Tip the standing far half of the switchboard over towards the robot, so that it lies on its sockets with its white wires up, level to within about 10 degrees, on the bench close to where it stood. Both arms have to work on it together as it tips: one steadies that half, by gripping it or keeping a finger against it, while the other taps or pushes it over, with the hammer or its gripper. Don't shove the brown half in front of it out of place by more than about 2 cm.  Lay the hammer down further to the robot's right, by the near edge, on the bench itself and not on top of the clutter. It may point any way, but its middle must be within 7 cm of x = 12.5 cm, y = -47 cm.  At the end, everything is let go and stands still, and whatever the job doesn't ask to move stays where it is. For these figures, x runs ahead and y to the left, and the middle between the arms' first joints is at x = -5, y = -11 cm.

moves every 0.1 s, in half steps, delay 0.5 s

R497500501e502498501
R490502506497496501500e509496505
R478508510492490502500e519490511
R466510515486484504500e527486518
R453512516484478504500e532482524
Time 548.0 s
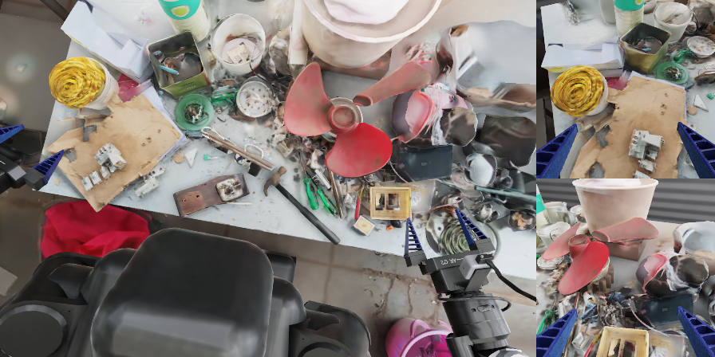C585 R583675253483530594598499518104e556623141 L377672293542556571585501448103e358634179

R444516516481476505500e538478530
R438522515476474505500e541476536
R431526511473470503500e546474544
R427530506470468503500e548472552
R426534500467468501500e549474559
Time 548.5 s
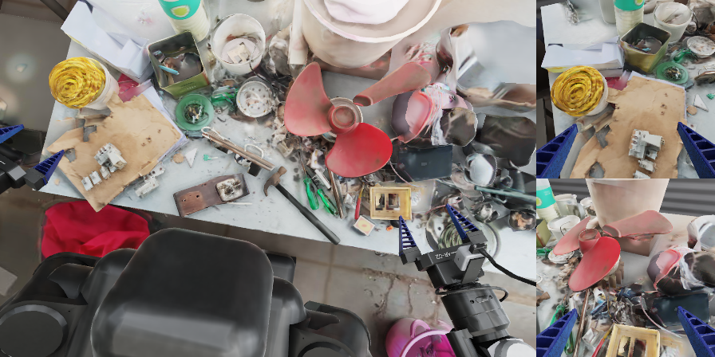C585 R578677256475536590596503526104e560621144 L377672293542556571585501448103e358634179

R427538494464468498500e548474565
R428538488463468497500e545476573
R434540482462470494500e544478579
R440542479462470489500e539482583
R444540476464472486500e536486589
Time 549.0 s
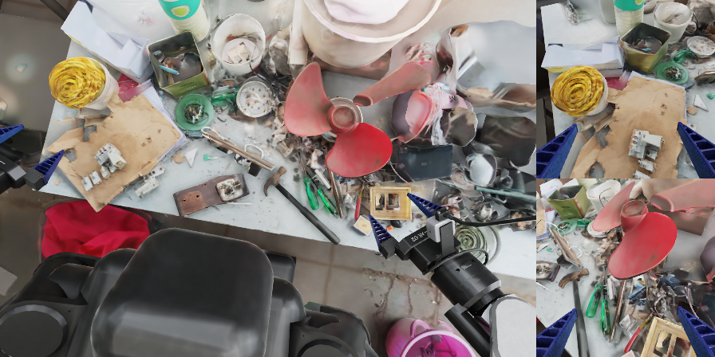C585 R561684258452555569587516547104e571615155 L377672293542556571585501448103e358634179

R450538478466472482500e530490592
R457536479470474480500e525496596
R461534484474476480500e519500595
R463532488480478479500e511506595
R466530494484480479500e506510592
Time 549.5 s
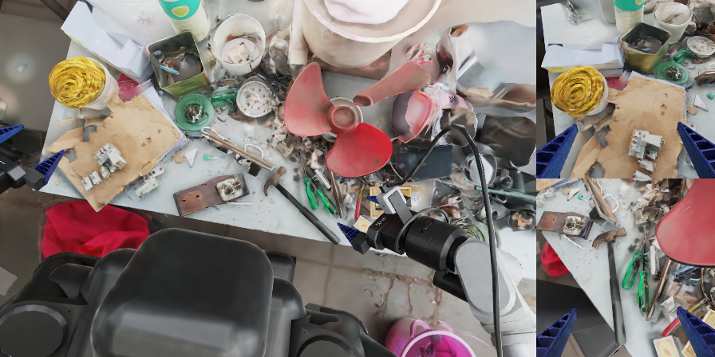C585 R544695254443576531574530560104e583610176 L377672293542556571585501448103e358634179

R464526498489482480500e500512591
R465522505493484480500e495514588
R463518508497486482500e492518581
R463516511499488486500e489520575
R462514510502488489500e485518565
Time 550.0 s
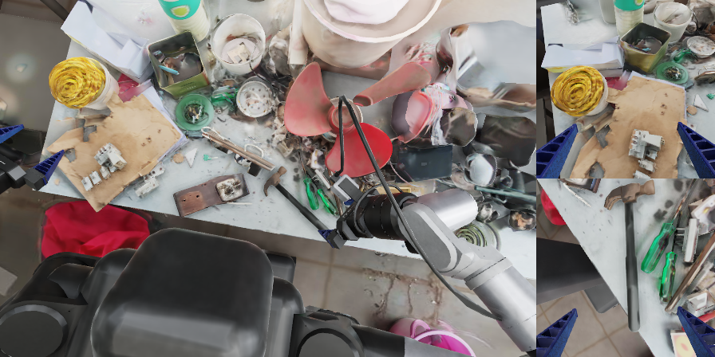C585 R534704250456590500567533567104e588609200 L377672293542556571585501448103e358634179

R462510513503492490500e484518558
R465508512504494493500e484518551
R468506511505494496500e486516540
R473504507505496496500e488514532
R479502504e490510524
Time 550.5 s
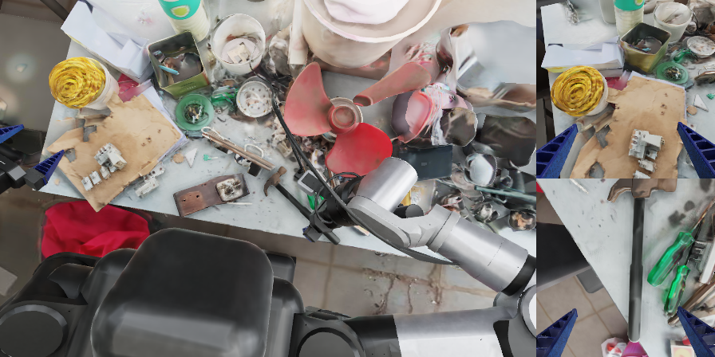C585 R525710253472596492563525573104e586613221 L377672293542556571585501448103e358634179

R488502500e495506513
Re497502505
hold
hold
hold
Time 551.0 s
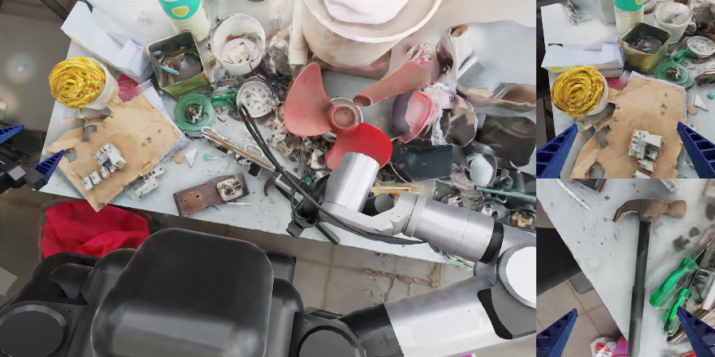C585 R517711256477597495561518577104e583617232 L377672293542556571585501448103e358634179

hold
R499510506501502498460
R497522512501504498460
R497526512500506500460
R500526512499506502477
R500526512499506502490
R497528512500506500500
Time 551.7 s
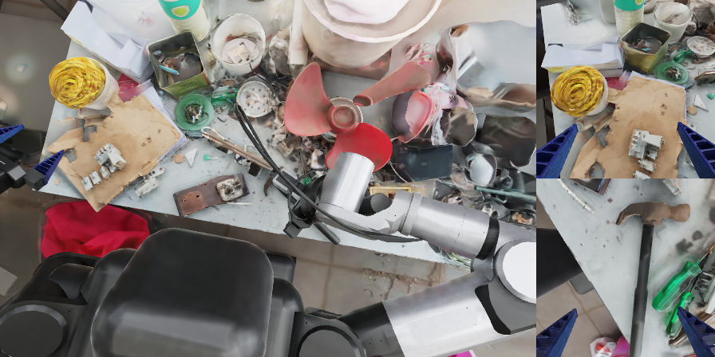C585 R516712256478597495561518577097e582618234 L377672293542556571585501448103e358634179

R497528512498506499500
R499524509497506501500
R499524506499504502487
R495528501500502500487
R494530499500502500493
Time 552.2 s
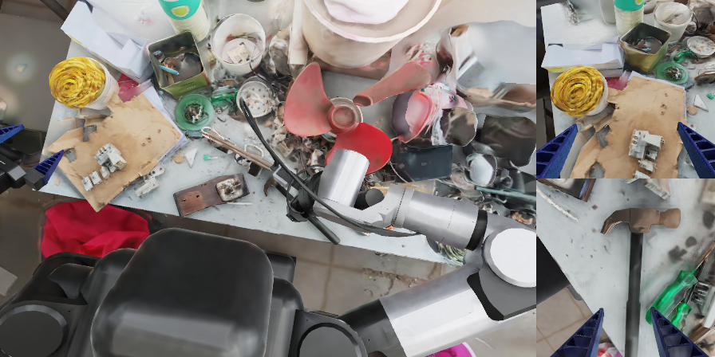C585 R516718260478597497565517574050e581621237 L377672293542556571585501448103e358634179

R494530499
R496530500
R495530501498502499500
R495530501
R496524500
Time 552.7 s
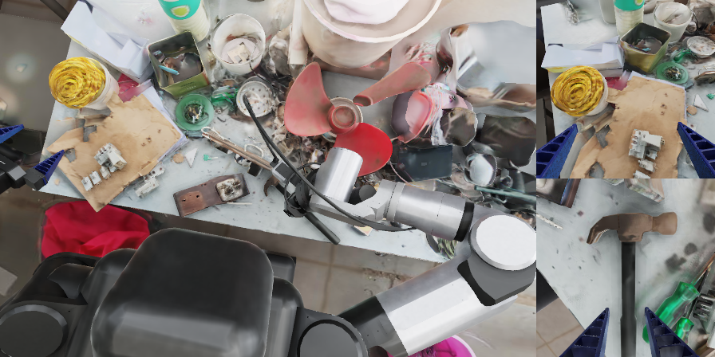C585 R515724262478597498567517572038e580625240 L377672293542556571585501448103e358634179

R498516499
R498510499
R499506497499502502463
R501502498499502502463
R503502499500502500478
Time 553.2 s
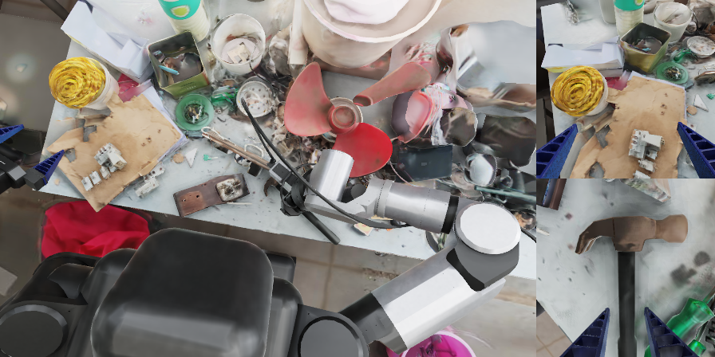C585 R513732262478598498568517572038e578630243 L377672293542556571585501448103e358634179

R501502498500502500481
R501502498500500500481
R501502498500500500481
R503490495
R505478491
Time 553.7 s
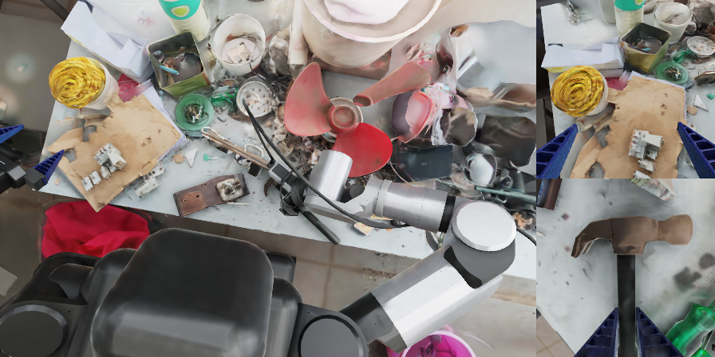C585 R513733262477597497568518571020e578631243 L377672293542556571585501448103e358634179

R501444494
R497418501
R497446505
R500484504
hold
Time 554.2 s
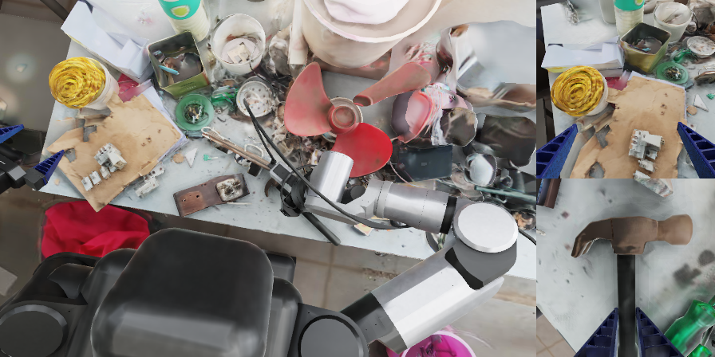C585 R513732261478597497568518571020e578630242 L377672293542556571585501448103e358634179

hold
R505500499e502498497
R516502496500494500490e507496488
R529504489501488498490e512494479
R545506482501486498490e519492467
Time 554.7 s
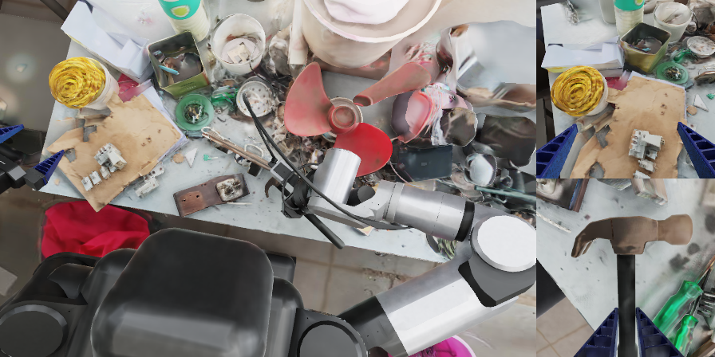C585 R513722261477597498569518571020e580624239 L377672293542556571585501448103e358634179

R555508474499482497490e523488458
R561508467498480499490e522486450
R566506460498476499490e525484443
R568506456498476499490e522482439
R565506452497476501490e519482437
R561504448497478501490e514480436
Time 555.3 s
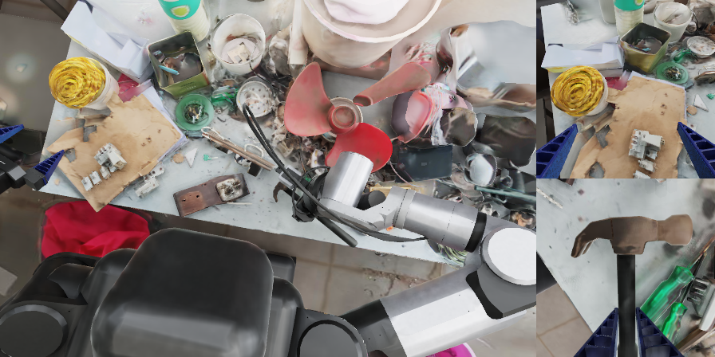C585 R521722259479598496561516577020e583622234 L377672293542556571585501448103e358634179

R554502448497478501490e512480437
R546500450499480502490e507482441
R539500453499484502490e504484446
R531500460498486503490e502486457
R520500470499488502490e499490469
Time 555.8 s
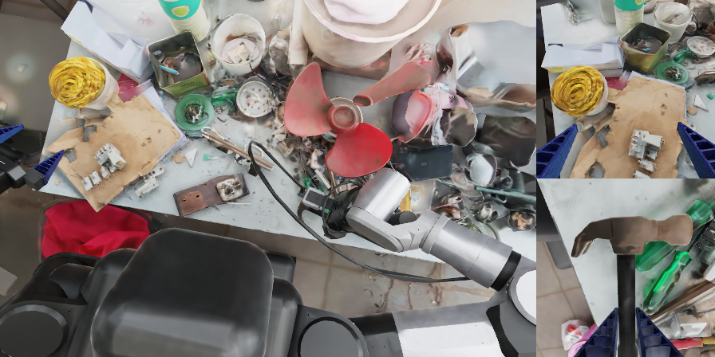C585 R539724248481598491541516590020e588618219 L377672293542556571585501448103e358634179

R513500482e500494481
R502500492e500498493
hold
hold
hold
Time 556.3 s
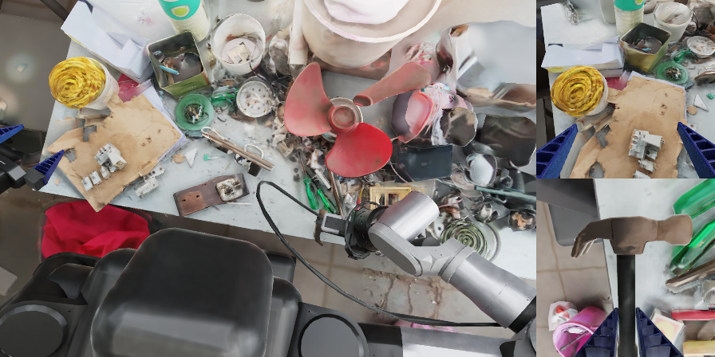C585 R549724237482598487525517595020e589614206 L377672293542556571585501448103e358634179

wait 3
R500512500
R498524499
R502530497
R502526497
R504526498
R504528498
R504516498
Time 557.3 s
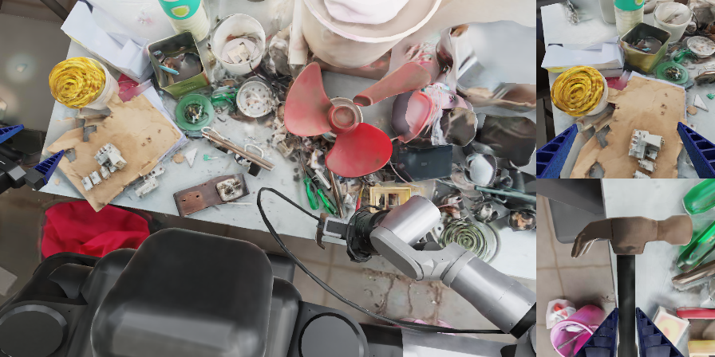C585 R550725236482598487523517596020e589614205 L377672293542556571585501448103e358634179

R502508497
R503508499
R503506499500500500517
R503502499500500500517
R503500499500500500514
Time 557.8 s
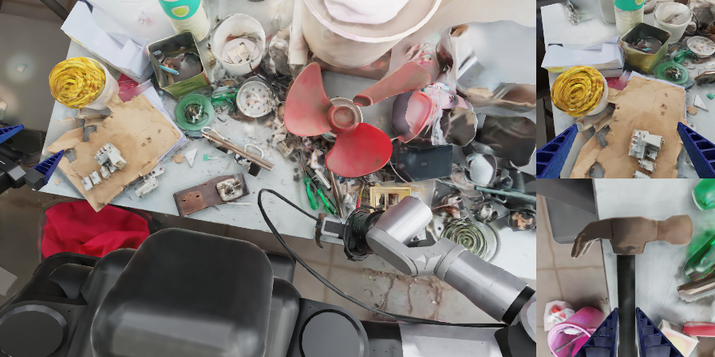C585 R550732236482597487523517596020e590617209 L377672293542556571585501448103e358634179

hold
hold
hold
hold
R506482501
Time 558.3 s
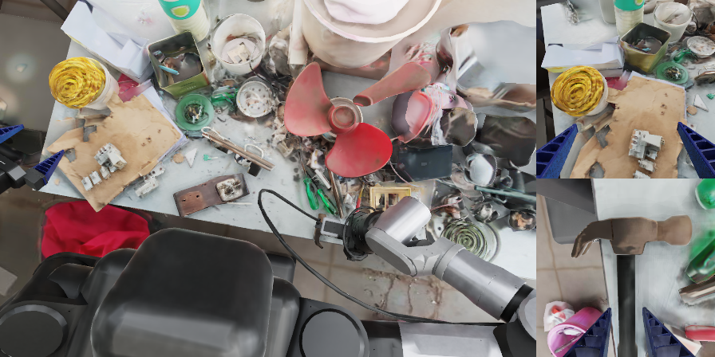C585 R550733236482597487523517596034e590617209 L377672293542556571585501448103e358634179

R509462505
R491436511
R471420511
R463420520502498501465
R467426529502498501465
R482456522501498498479
R496486511
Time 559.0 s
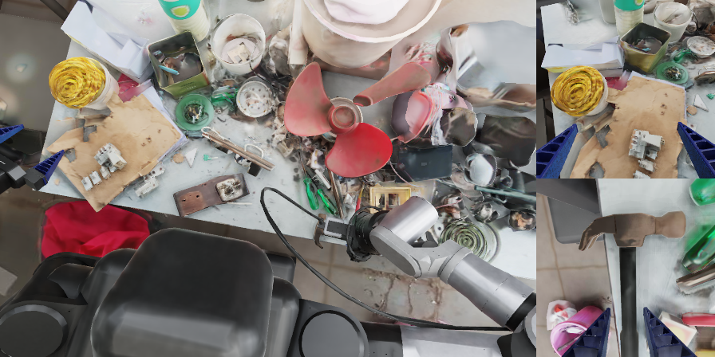C585 R551728235482597486524518595036e590615207 L377672293542556571585501448103e358634179

hold
hold
hold
L502500501e500502500
L504504500498500496500e499504502
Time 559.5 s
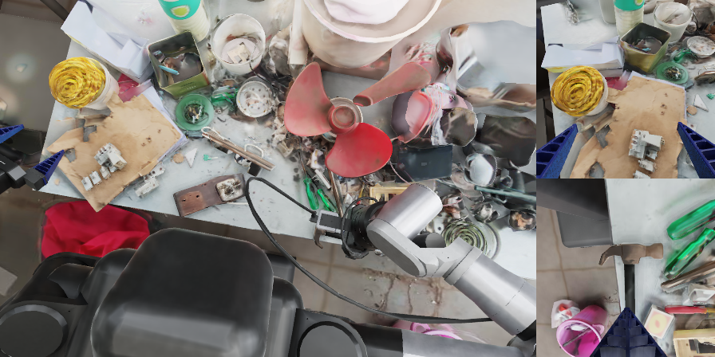C585 R544712240482597486524518595000e589611205 L377672293542556571585501448103e358634179

L511508502497498494500e497510505
L517512503495498488500e496516507
L523514504495498485500e494522510
L527518505491498483500e493526512
L532522505488498481500e493528517
L540524507487498478500e492532521
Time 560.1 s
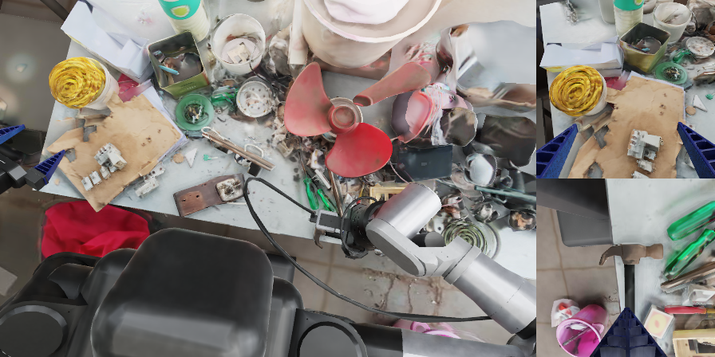C585 R544712240482597486523518596000e589611205 L377672293543556571586499449103e358635180

L544524508486498476500e492536521
L552524507485498475500e492540525
L558526508483498474500e493542531
L565526508481500473500e493542535
L570526507479500473500e493544540
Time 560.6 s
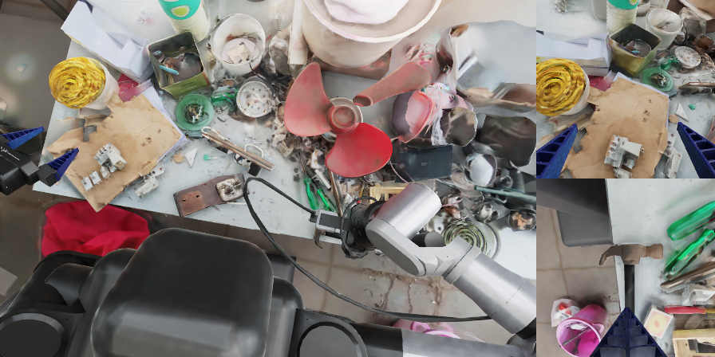C585 R544712240482597486523518596000e589611205 L384677294549554568586482452103e356641183

L573524506476502474500e495544544
L579522505474504473500e497544549
L581520504473502475500e497542552
L583520500471504478500e501542554
L588518496472506481500e502540559
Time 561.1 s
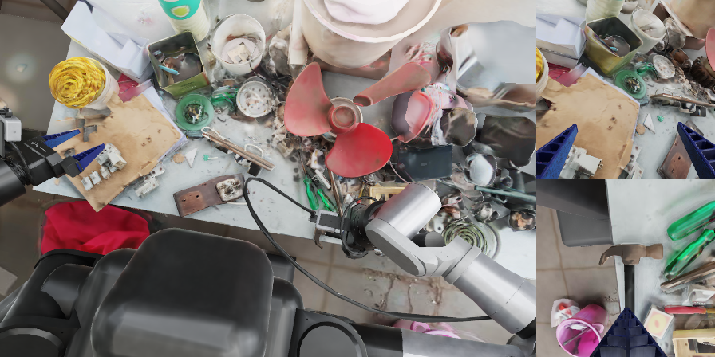C585 R544712240482597486523518596000e589611205 L398684296560552561579454460103e355651191

L588516496471506483500e505536563
L590514493469506486500e505534566
L587512491468506488500e508530570
L585510485468506491500e511526569
L581512485470506496500e514522571
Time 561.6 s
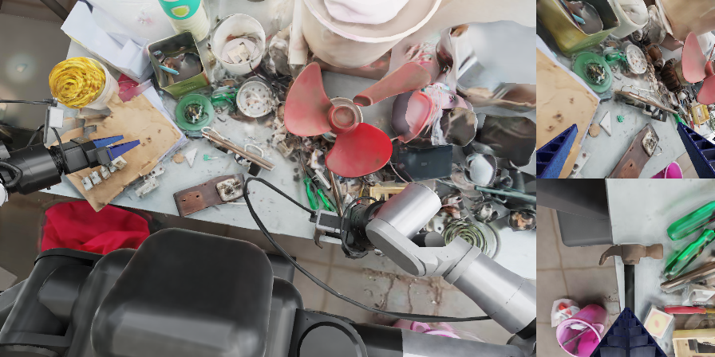C585 R544712240482597486523518596000e589611205 L418690297573551547566429475103e354662203

L580512482469506501500e515518574
L574510481470504503500e516512575
L568510480474504505500e518508571
L563512479476504509500e521504570
L556514480477502512500e523500572
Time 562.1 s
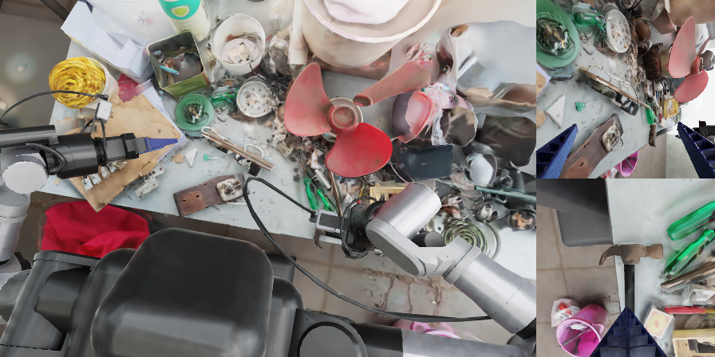C585 R544712240482597486523518596000e589611205 L440694295580553528556417497103e356670220

L549512480477498515500e522494569
L543514481481496517500e523490567
L539514486484496519500e525486564
L530514488486494520500e526484562
L526512492489492519500e525480556
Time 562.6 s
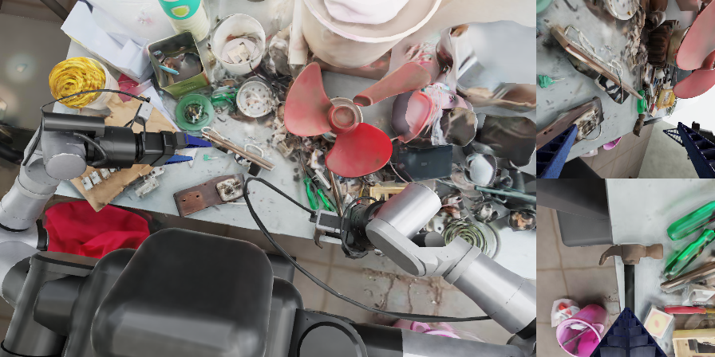C585 R544712240482597486523518596000e589611205 L458697290577563512560422519103e361672239

L519514495492490518500e522478553
L514514499493490519500e523476548
L511512502495488520500e524474546
L508510507499486518500e523474544
L503510506502486517500e520474537
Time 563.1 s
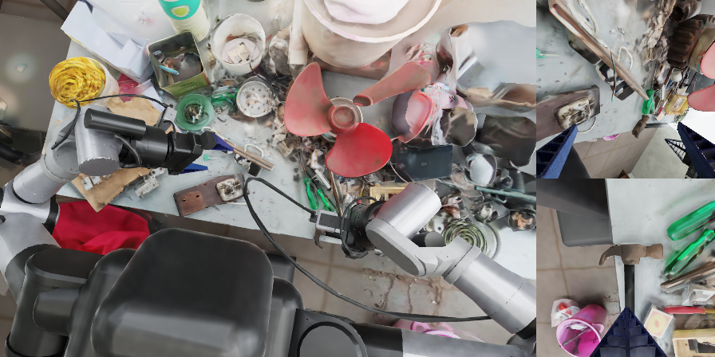C585 R544712240482597486523518596000e589611205 L467701286565575504570438536103e367669255

L500508507502488517500e519474534
L498506511503488515500e519474530
L498504515503486511500e515476525
L496504514504486509500e513476522
L496502514504488509500e514478520
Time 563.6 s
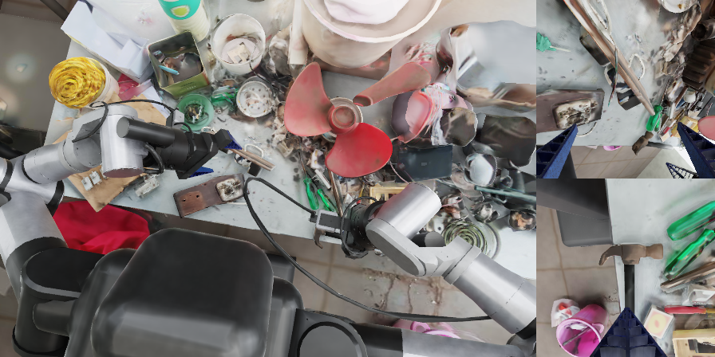C585 R544712240482597486523518596000e589611205 L470705287551586507573452548103e373663267

L496500511504490509500e513480517
L496500511505492508500e511484513
L497502510504494505500e508488510
L499500506502496504500e505490508
Le504494505
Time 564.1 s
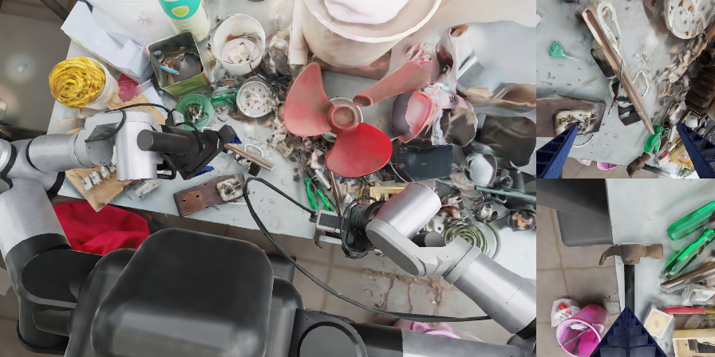C585 R544712240482597486523518596000e589611205 L470706290540591515571459557103e377657274

Le502498501
hold
hold
hold
hold
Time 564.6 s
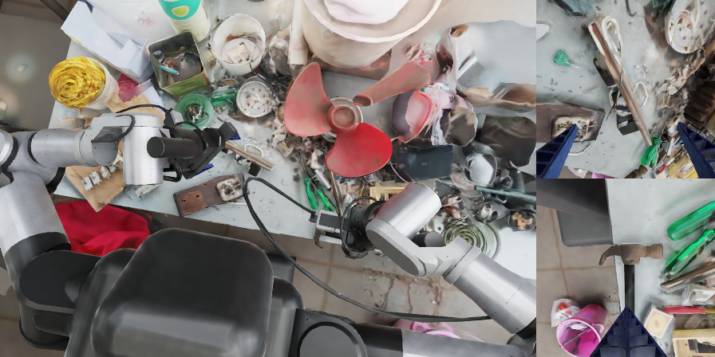C585 R544712240482597486523518596000e589611206 L469706292534592520570461560103e380654277

R497502510503496502500e500500504
R484504539510482506500e500506523
R466506577520466509500e498512550
R448506611528452512500e492514572
R429502632534440513500e486516587
R411496643539434513500e475516594
R394488640540430514500e466514596
R386480630541432513500e458510591
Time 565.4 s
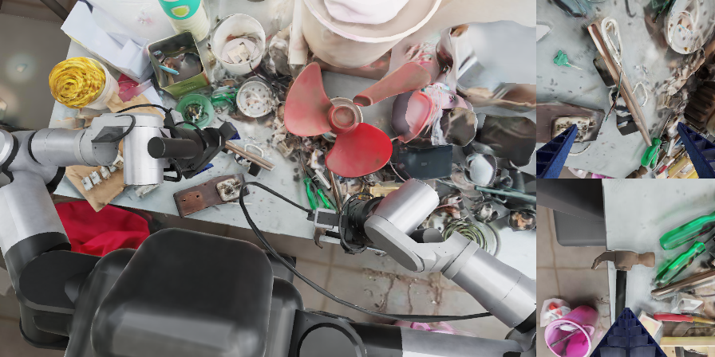C585 R541712245480597489513514598000e588611210 L469706292534592520570461560103e380654277

R386478614541438510500e454508582
R396478590535446507500e455506569
R419480563526460504500e463506550
R450486538515478502500e478504529
R479494516508492502500e492500509
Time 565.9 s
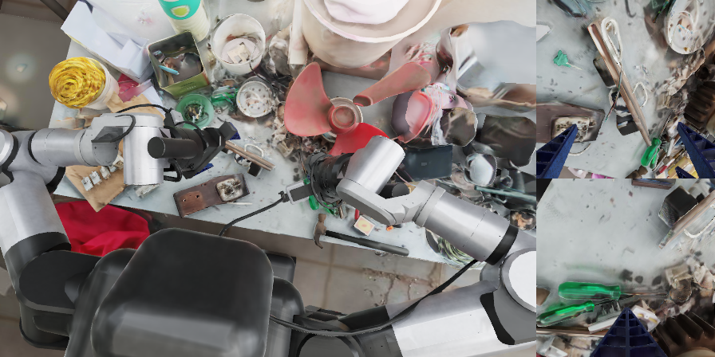C585 R519711279469595506456480587000e583615232 L469706292534592520570461560103e380654277

R497500505
hold
hold
hold
R500510500500498500500 L503512502497490498460
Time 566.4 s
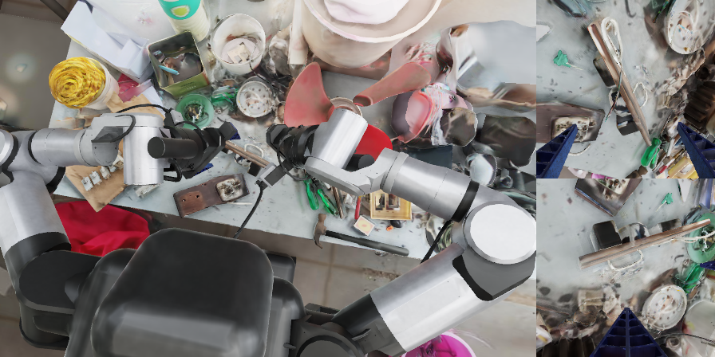C585 R498707297460591515430459559000e574617246 L469706292534592520570461560103e380654277

R502518501 L507522504493480496460
R503520499498498499500 L506524501493484496460
R503522499 L508524502493484496464
R500524500499496502500 L509526505491480495476
R501522498 L508522502490484497491
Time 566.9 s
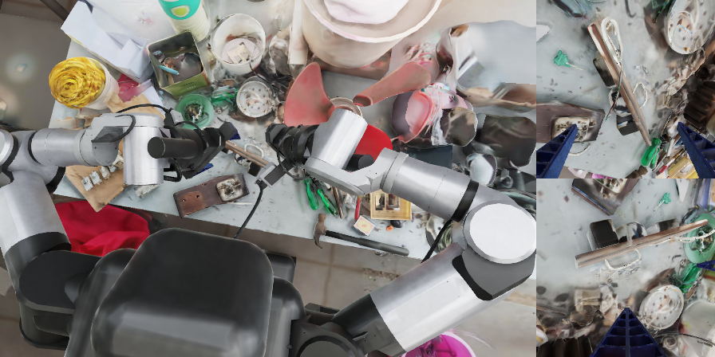C585 R498707297460590516430459558000e574617246 L469706293534592520569461562096e380654277

R503522499 L506522501490484497500
R502524501500498500500 L510526503491482495500
R500522500 L508524502493484496500
R501518498 L506524501497492498500
R499520497 L508526502
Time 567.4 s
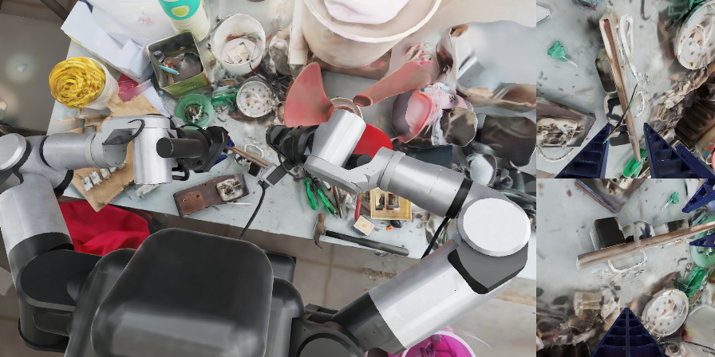C585 R498712297459590515428459556000e573619247 L471712294534592520556463575035e381659276

R499520497 L508524502
R499514497 L506514501
R499508497 L502508501
R499506497 L500504500500500500465
R499504497 L501502498500500500465
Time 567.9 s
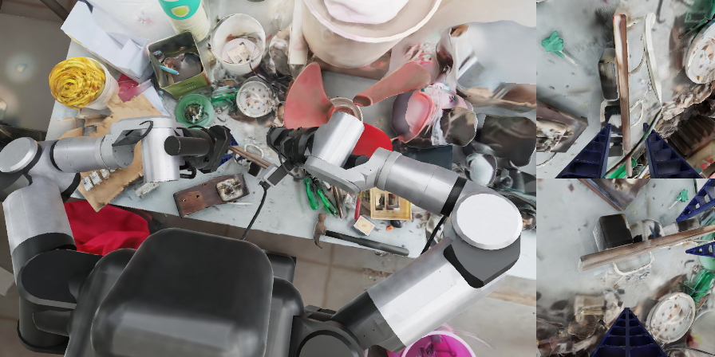C585 R498716298459590514427458555000e573622248 L474718295534592520545466582035e383663274

R499504497 L501502498500500500480
L499502497500500500493
L499502497500500500493
L499502497500502500493
L502498501
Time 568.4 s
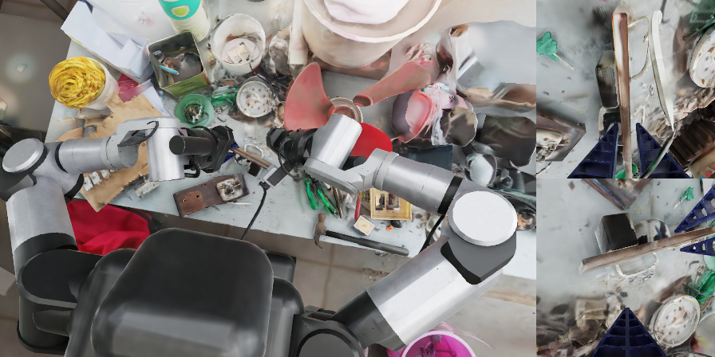C585 R498718297459590514428458555000e572623248 L474720296534592520545466582014e384664274

L502494504498502499493
L507496511498506499493
L513496517500508500493
L515496518500506500493
L514496515501506498493
